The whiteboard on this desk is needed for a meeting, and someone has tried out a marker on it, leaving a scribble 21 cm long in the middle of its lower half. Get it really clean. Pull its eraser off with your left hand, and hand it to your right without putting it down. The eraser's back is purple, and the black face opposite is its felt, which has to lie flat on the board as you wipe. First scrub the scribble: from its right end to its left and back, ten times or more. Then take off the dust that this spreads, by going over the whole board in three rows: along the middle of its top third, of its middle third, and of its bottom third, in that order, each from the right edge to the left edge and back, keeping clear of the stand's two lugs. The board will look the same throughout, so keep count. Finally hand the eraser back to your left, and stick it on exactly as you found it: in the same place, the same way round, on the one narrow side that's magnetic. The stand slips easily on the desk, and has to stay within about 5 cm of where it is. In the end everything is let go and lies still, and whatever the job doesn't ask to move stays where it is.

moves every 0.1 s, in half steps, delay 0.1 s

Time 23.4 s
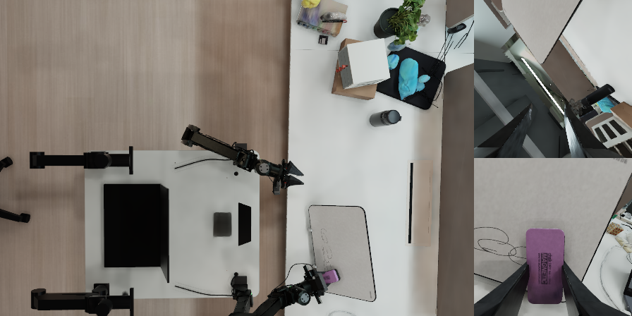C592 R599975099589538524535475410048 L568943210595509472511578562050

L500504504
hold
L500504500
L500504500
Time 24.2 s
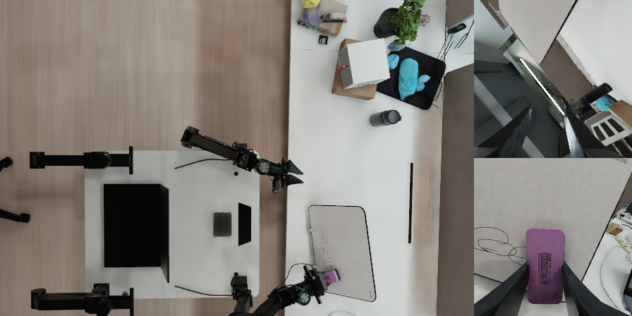C592 R599975099589538524535475410048 L568943211595511472510577563050

hold
R510506498502500498490
R520510494
R512504526502500496490
R498498560500502496490
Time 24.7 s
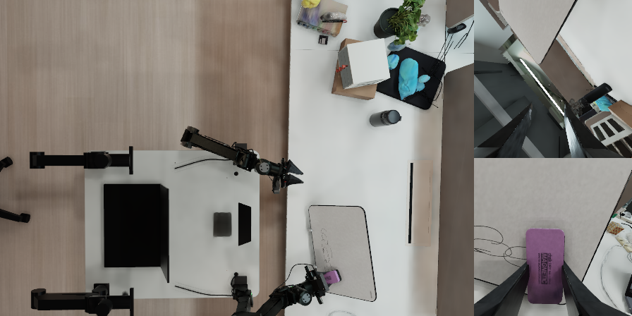C592 R601977099590537523533474409048 L568944211595511472510577563050

R490500576502504498490
R492498572502506500490
R494498568
R492502570
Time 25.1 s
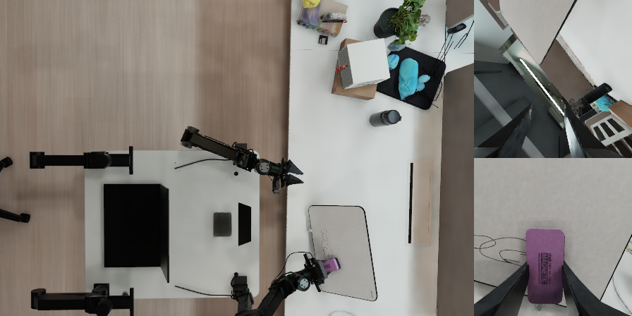C592 R599976113590536523534474410048 L568944211595511472510577563050

R490506568
R490504570
R490506570
R490506570
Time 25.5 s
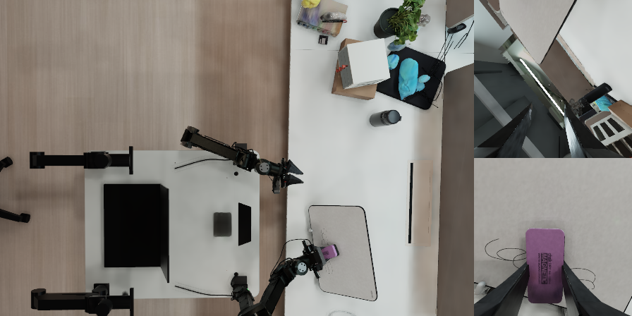C592 R598976128591536523533473410048 L568944211595511472510577563050

R490506570
R488508572
R488506570500498502490
R490506570
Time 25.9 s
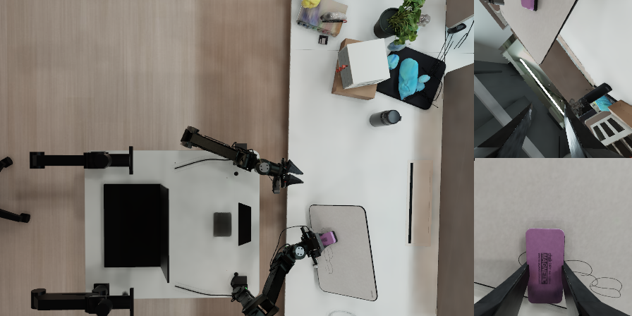C592 R596976142590536523534473410048 L568944211595511472510577563050

R490504570502498502490
R496504510
R500504452502500500490
R508500422502500498490
